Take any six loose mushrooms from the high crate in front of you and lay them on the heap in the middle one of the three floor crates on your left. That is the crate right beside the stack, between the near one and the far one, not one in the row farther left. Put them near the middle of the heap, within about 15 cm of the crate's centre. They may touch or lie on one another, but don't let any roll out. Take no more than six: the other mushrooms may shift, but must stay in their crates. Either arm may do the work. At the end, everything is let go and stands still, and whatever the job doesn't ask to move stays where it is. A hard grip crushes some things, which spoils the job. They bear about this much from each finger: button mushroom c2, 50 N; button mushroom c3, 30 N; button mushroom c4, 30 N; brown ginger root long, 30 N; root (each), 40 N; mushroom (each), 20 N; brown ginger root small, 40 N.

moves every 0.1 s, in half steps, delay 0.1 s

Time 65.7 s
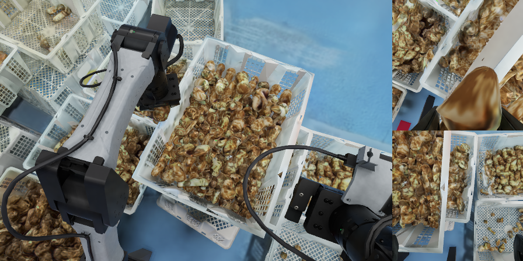C569 R557611258517588544593500464098 L476652330499600507598500519047

L414484516506484500500
L416494515504484501500
L418506515504482501500
L422516513503482501500
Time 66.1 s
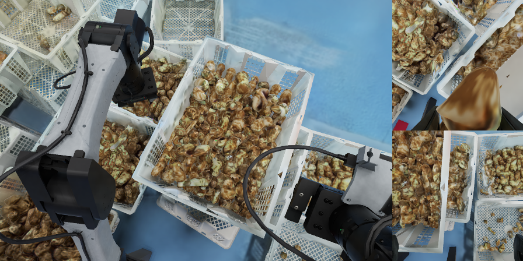C569 R557611258517588544593500464098 L461652333498600509595499530047

L422532509498482501500
L424542508498482501500
L428552507496482501500
L429562504496482499500
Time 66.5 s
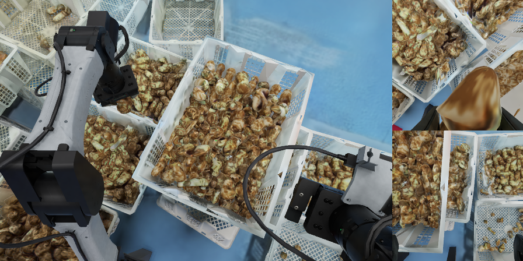C569 R557611258517588544593500464098 L450655336497599511592498539047

L432568506496482499500
L433568503496482499500
L436570500496480499500
L439572501497480499500
